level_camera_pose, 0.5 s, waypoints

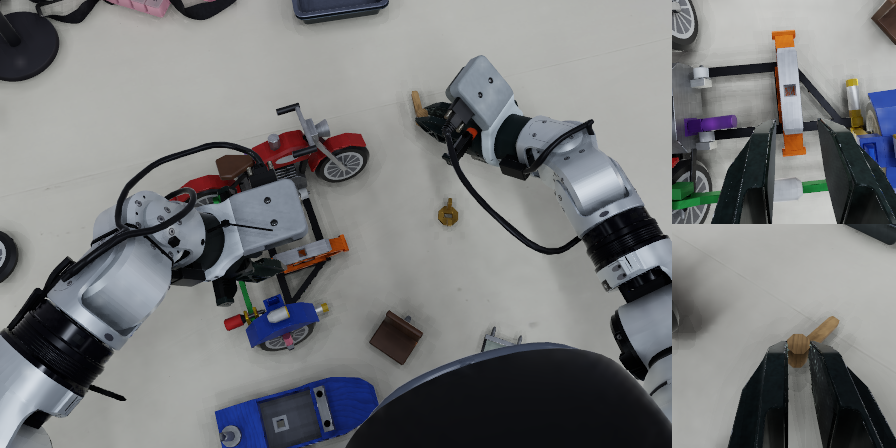R 103 649 364, -70 50 51, 59 -1 81, 11. L -59 608 191, 51 84 16, 26 3 -97, 24. Camera 684, 0 94 34, 100 0 0
R526662341430550551559499581011 L485652298551584516526503403024

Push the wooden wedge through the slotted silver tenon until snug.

R527653323427547549555499584000 L481652294561579506511500401024
